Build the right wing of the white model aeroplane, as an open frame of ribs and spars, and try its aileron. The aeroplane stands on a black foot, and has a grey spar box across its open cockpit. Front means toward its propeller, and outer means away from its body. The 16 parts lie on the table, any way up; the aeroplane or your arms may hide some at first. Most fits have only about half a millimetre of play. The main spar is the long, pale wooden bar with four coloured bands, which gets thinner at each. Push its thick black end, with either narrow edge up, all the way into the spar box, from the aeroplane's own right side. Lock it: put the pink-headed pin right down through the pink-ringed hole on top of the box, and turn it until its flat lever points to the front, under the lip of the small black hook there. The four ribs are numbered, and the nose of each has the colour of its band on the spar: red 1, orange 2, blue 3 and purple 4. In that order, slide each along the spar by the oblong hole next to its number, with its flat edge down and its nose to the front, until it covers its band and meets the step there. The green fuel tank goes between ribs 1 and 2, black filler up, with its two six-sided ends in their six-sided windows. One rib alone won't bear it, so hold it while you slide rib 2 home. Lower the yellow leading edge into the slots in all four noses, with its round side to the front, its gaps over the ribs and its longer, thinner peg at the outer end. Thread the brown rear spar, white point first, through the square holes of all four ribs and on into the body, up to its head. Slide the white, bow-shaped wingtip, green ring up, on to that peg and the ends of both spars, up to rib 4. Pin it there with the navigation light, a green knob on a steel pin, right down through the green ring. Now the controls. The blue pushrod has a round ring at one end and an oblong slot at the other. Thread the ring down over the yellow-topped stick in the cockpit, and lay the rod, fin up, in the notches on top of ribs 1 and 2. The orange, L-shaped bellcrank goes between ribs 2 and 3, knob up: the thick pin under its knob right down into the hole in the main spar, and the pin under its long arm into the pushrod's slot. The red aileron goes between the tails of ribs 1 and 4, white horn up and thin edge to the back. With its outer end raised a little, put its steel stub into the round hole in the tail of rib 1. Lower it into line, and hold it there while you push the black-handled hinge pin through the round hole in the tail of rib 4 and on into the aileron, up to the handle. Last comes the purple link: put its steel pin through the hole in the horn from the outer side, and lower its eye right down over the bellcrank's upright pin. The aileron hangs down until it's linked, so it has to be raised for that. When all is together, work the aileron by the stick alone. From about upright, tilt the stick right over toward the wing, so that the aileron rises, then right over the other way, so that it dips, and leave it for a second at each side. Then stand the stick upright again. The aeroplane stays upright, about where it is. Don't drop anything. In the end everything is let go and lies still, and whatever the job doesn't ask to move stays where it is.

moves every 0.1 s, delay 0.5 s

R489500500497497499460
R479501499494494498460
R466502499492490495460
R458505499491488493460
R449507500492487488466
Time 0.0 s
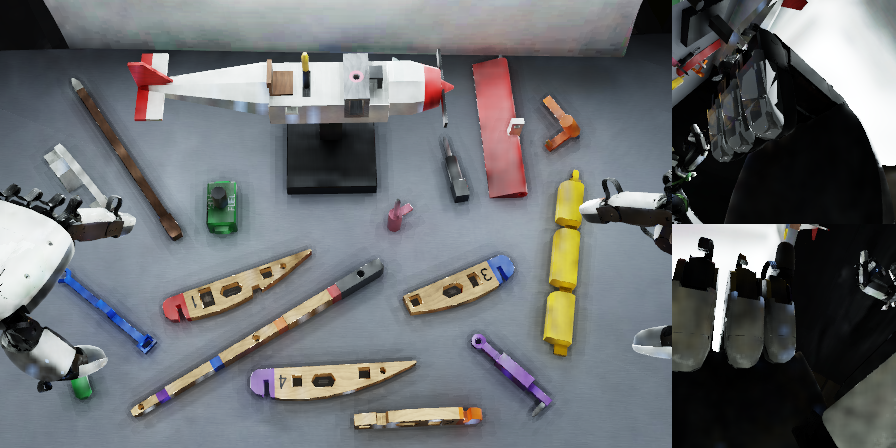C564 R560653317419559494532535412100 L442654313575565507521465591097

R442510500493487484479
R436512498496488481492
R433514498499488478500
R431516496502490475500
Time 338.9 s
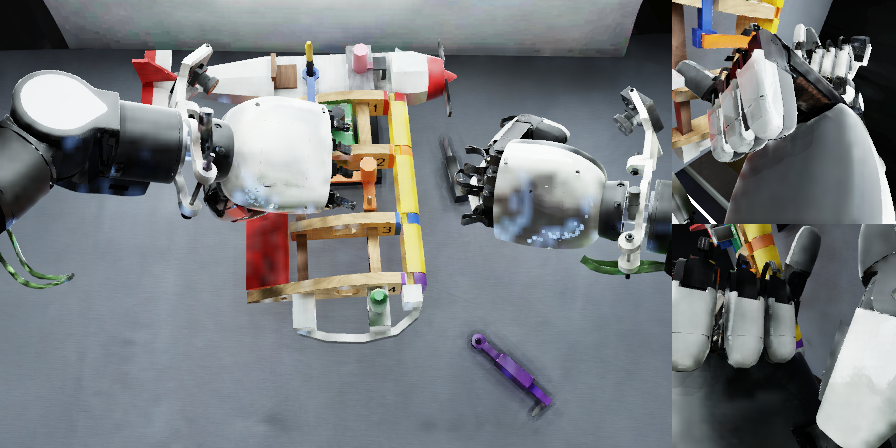C564 R539659347488592538599514496031 L481655335505597476600496505013

R493509501502497499500
R496506499
R498503499
hold
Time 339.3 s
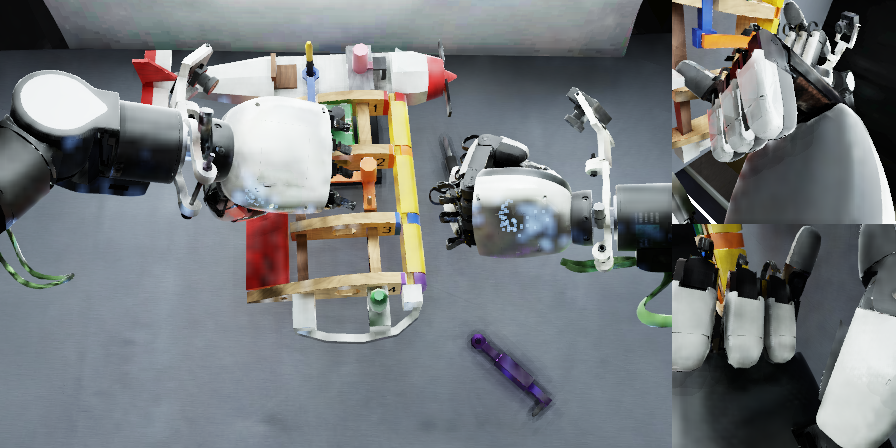C564 R534669352485587547598508517031 L481655335505597476600496505013

hold
hold
R500509501
R499516503
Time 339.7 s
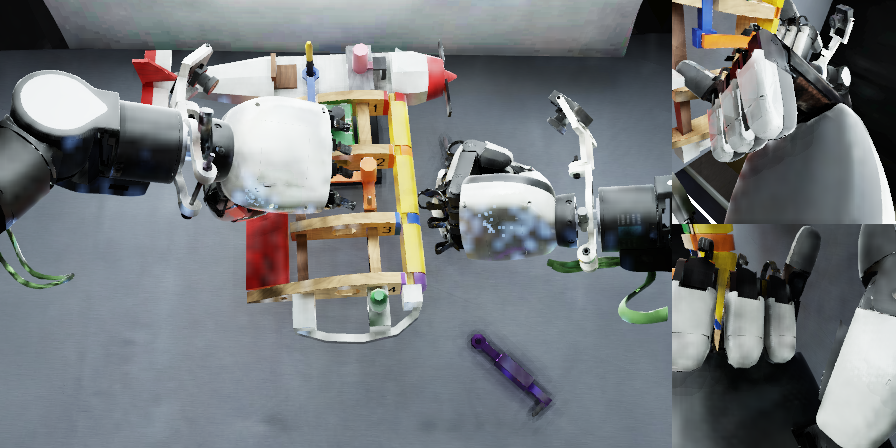C564 R531671352484586549598507521031 L481655335505597476600496505013

R498521502
R496522501
R494518500
R494515500
R495510500
R497508501
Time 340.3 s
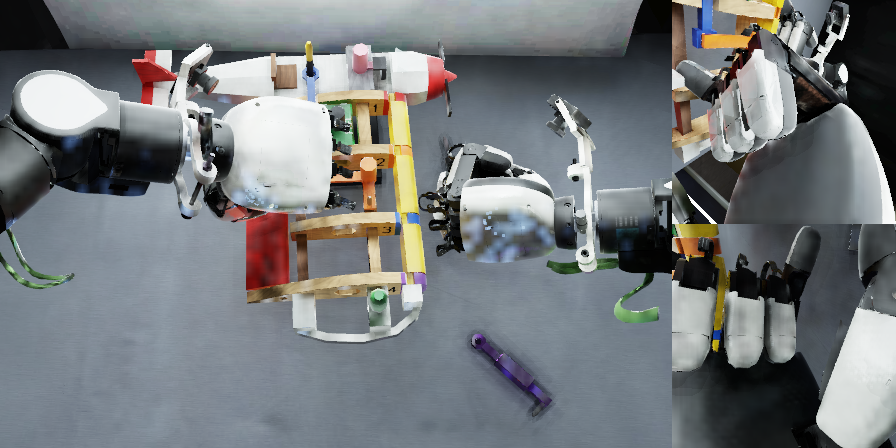C564 R532674353484586549598506521031 L481655335505597476600496505013

R498505500
R498502500
R498502499
R498501499
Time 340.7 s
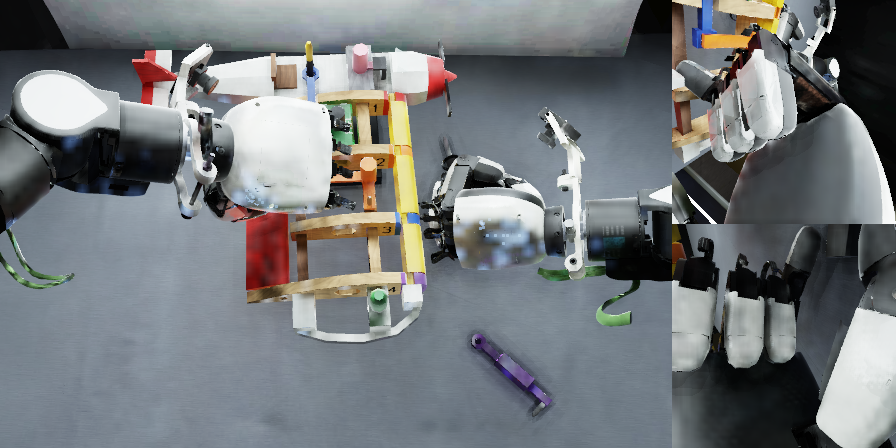C564 R531681354484586549598506521031 L481655335505597476600496505013

R498501499
hold
hold
R499502500499500500471
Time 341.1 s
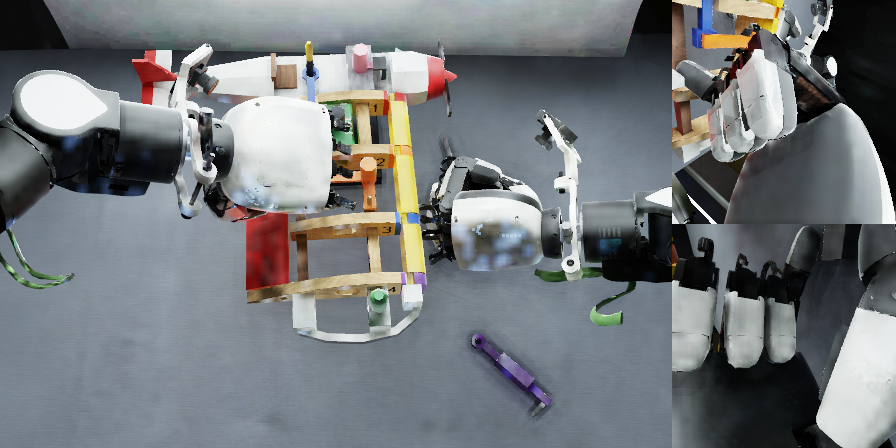C564 R531682354484585549597506521031 L481655335505597476600496505013

R500503500499500500471
R498502499500499501484
R499501499500500500490
R500501499500500500490
R502500499500500500490
R502500499
R502501499
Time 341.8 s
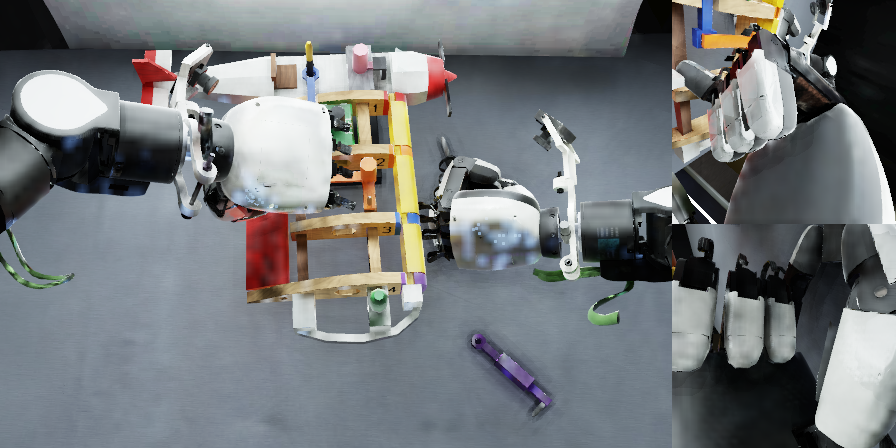C564 R531682355484586549598507521015 L481655335505597476600496505013

hold
hold
hold
hold
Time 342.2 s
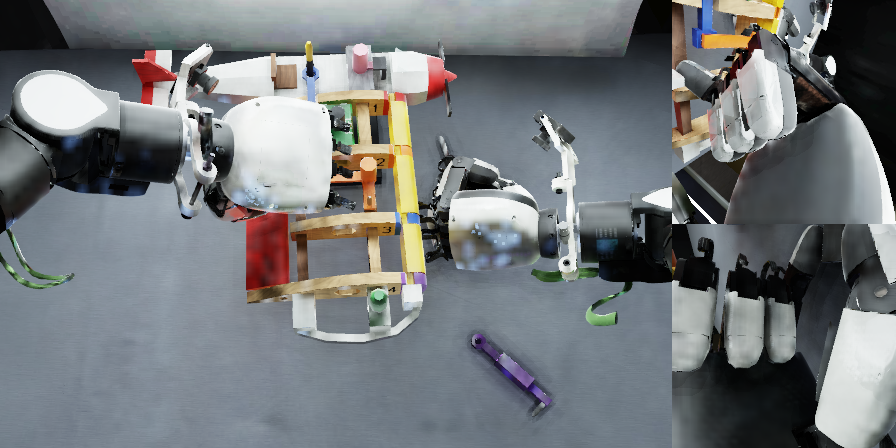C564 R530682354483585549598507521015 L481655335505597476600496505013

hold
R503494498
R505487497
R510475493
R516463492502501500490
R516453486506503498490
R515451480508504497490
R509451470509505494490
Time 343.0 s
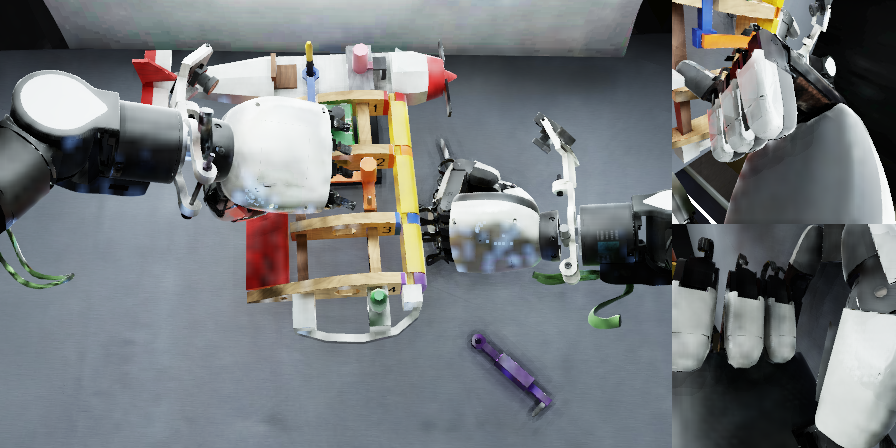C564 R530682353483586548597507522015 L481655335505597476600496505013

R506450465511506491490
R497450459513506488490
R491452456515506485490
R480460455513504482490
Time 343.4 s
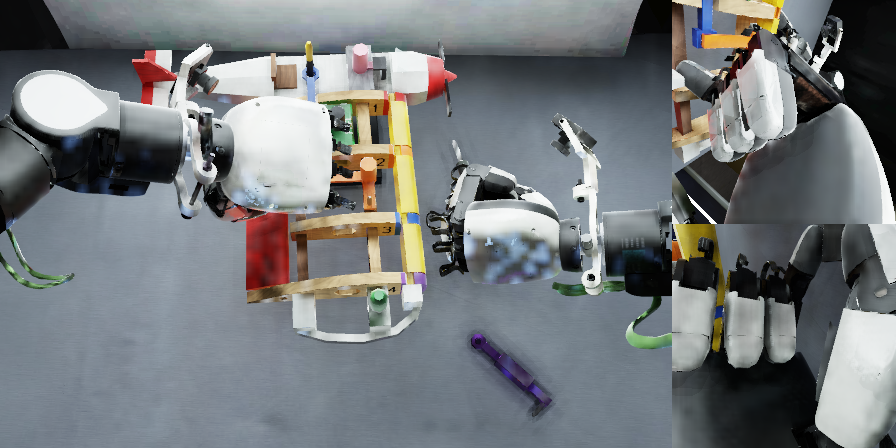C564 R533672346486585551598503521015 L481655335505597476600496505013

R472470454510503481490
R461477457509500481490
R452485456507497482490
R442495455501496482490
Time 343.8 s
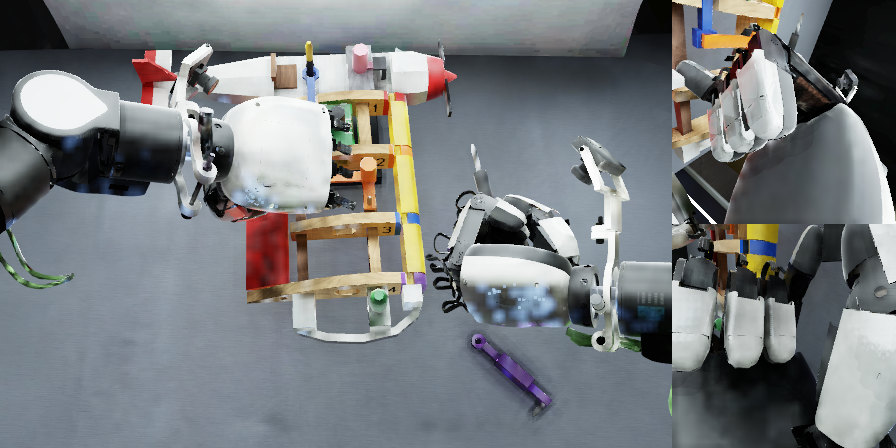C564 R532655332501575566598486515015 L481655335505597476600496505013

R435499454499495482490
R430508456496497480490
R426516457494498478490
R428524459493503474490
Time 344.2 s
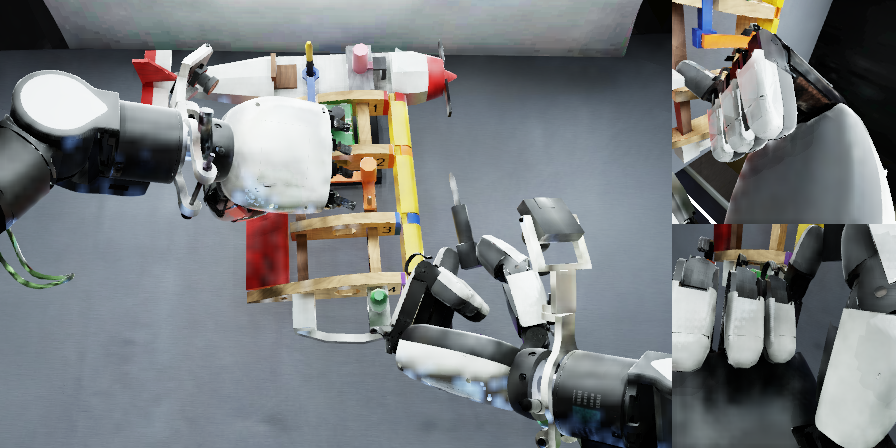C564 R524645318520562576592461508015 L481655335505597476600496505013

R430529461494507468490
R438529464494509468490
R445528465495512468490
R457521473496511474490
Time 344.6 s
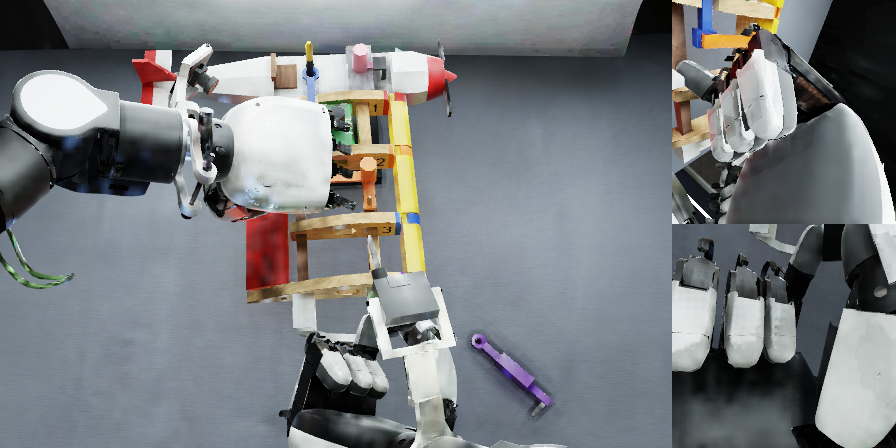C564 R504647302538554575575435509015 L481655335505597476600496505013

R468514482497509480490
R479509492496504491490
R491505502497500498490
R499499507
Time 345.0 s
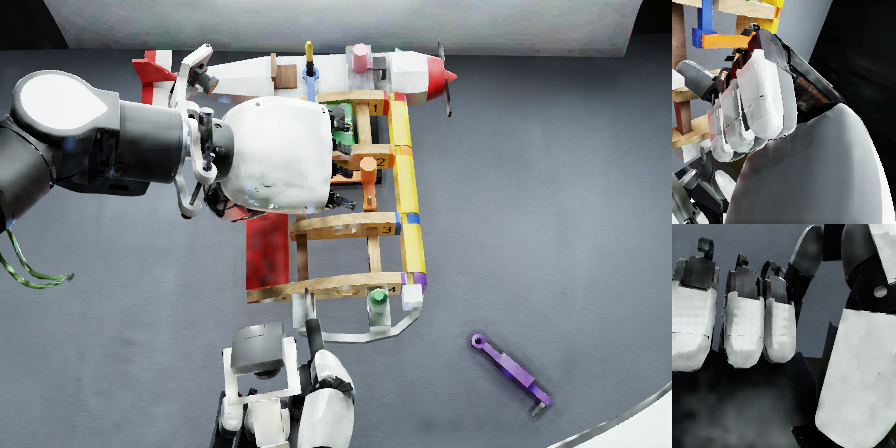C564 R489656295560543567552415507015 L481655335505597476600496505013

R502497508
R500497504
R499497503
R499497503
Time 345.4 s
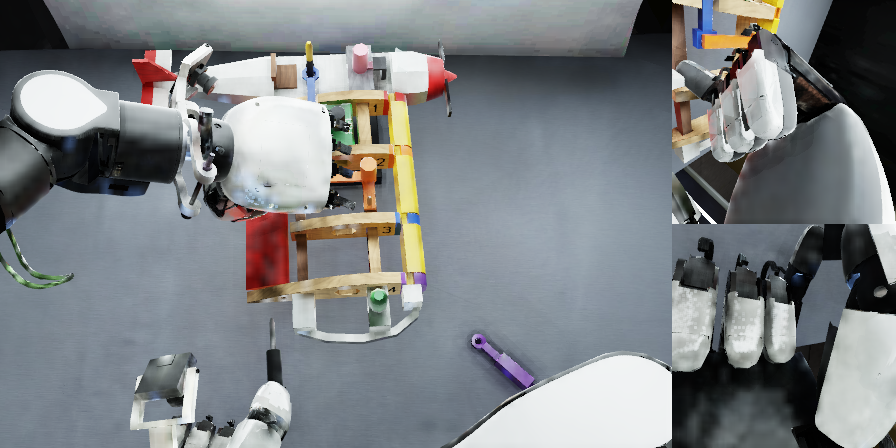C564 R480662290574531559533406507014 L481655335505597476600496505013

R499497503
R499498502
hold
hold
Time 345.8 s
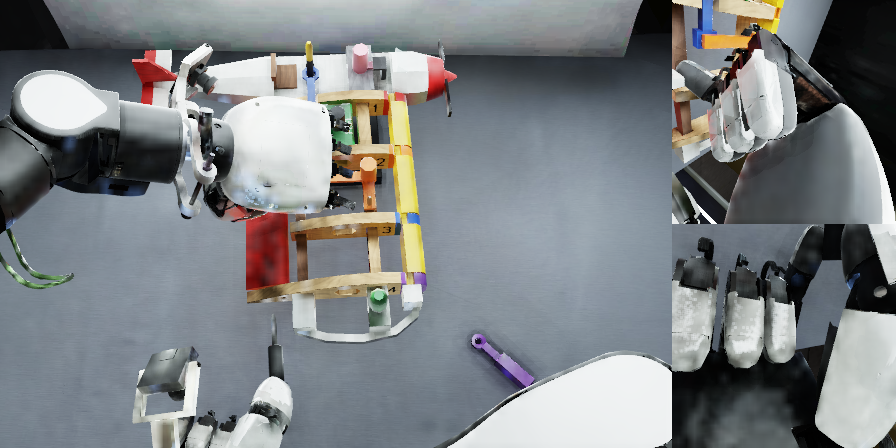C564 R481662292575530559533406506014 L481655335505597476600496505013

hold
hold
R504501502501503500490
R509503504502505500490
R507503504502503500490
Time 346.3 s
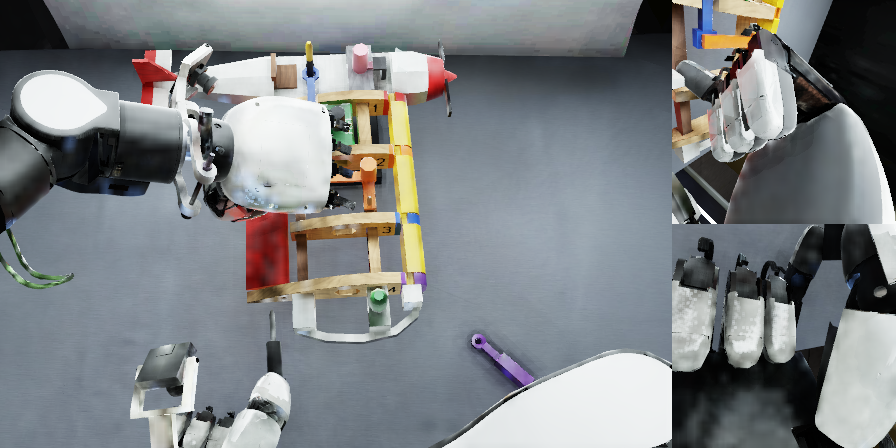C564 R481661292575530559533406506014 L481655335505597476600496505013

R503502503
hold
hold
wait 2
R500500499499499501490
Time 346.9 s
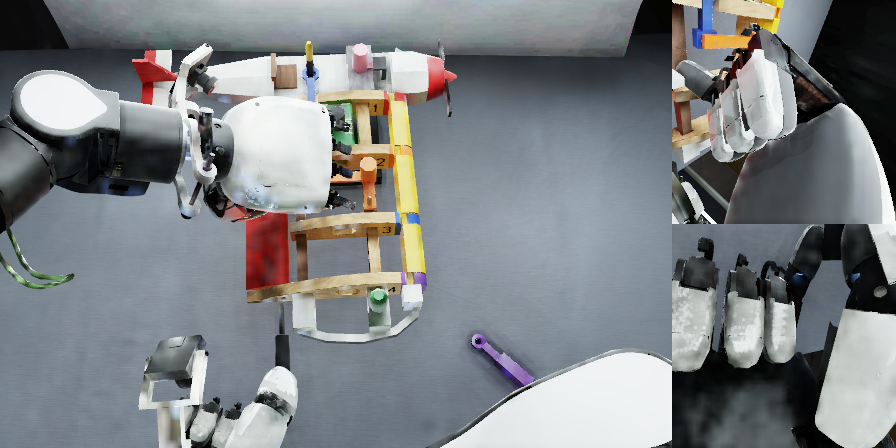C564 R482661294577529557534406503014 L481655335505597476600496505013

R499499498
R501499500
R500500501
hold
R500500502
R500500502
R500500503
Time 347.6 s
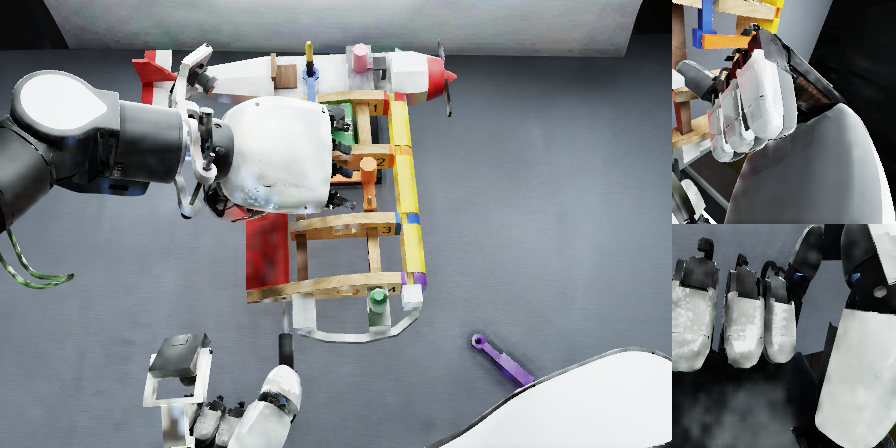C564 R483662294577529557534406503014 L481655335505597476600496505013

R500499503
R500499503
R500499503
R500500503
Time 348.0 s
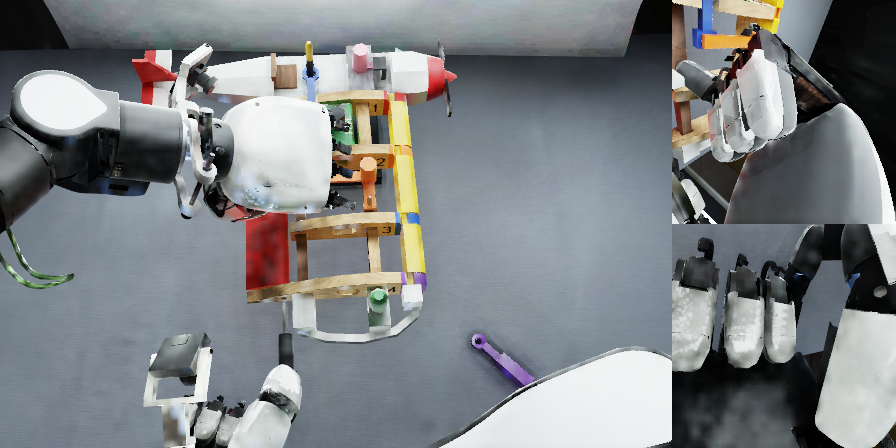C564 R483662294577530557534406503014 L481655335505597476600496505013

R499500503
R500500503
R500499503
R500499503
